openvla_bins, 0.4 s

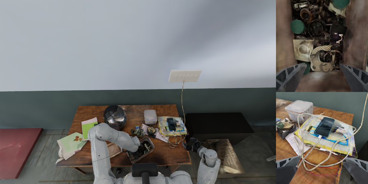R 438 439 1118, -31 -14 94, 92 -29 27, 79. L -38 571 1148, 2 69 73, 47 63 -61, 62. Camera 1301, 0 -68 -74

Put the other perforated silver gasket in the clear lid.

128 128 128 128 128 128 255 128 131 132 128 128 128 198
